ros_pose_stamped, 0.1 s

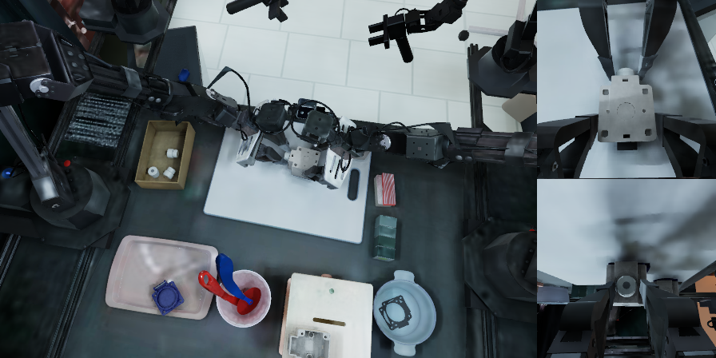R -173 -36 50, 12 76 -64, -99 15 -1, 21. L -164 22 56, -10 -60 -79, -99 16 1, 53. Camera 153 -24 769, -34 -5 -94, -15 99 0
right_pose: {position: {x: -0.1729, y: -0.0356, z: 0.0504}, orientation: {x: -0.593, y: 0.686, z: 0.274, w: 0.321}}
right_gripper: {position: 0.0209}
left_pose: {position: {x: -0.1645, y: 0.0218, z: 0.0555}, orientation: {x: 0.613, y: -0.720, z: 0.208, w: 0.249}}
left_gripper: {position: 0.0527}

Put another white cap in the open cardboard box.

right_pose: {position: {x: -0.1740, y: -0.0411, z: 0.0511}, orientation: {x: -0.593, y: 0.685, z: 0.274, w: 0.321}}
right_gripper: {position: 0.0035}
left_pose: {position: {x: -0.1628, y: 0.0221, z: 0.0536}, orientation: {x: 0.613, y: -0.721, z: 0.208, w: 0.247}}
left_gripper: {position: 0.0403}
